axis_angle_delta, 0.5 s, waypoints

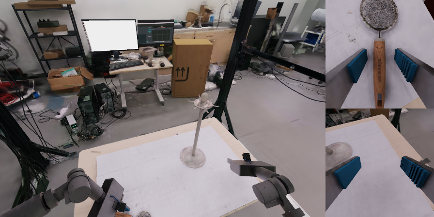R 512 -381 97, 73 -1 -68, -3 -100 -3, 74. L 298 155 21, -7 -40 -92, -99 16 1, 49. Base. Camera 56 1 773, 80 -1 -61, 0 -100 1

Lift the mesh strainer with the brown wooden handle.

right position: 0.0 0.0 0.0; rotation: 0.77 0.64 0.03 0.1
left position: 0.1 -0.2 -0.5; gripper: 4.8
base: 0.0 0.0 0.0
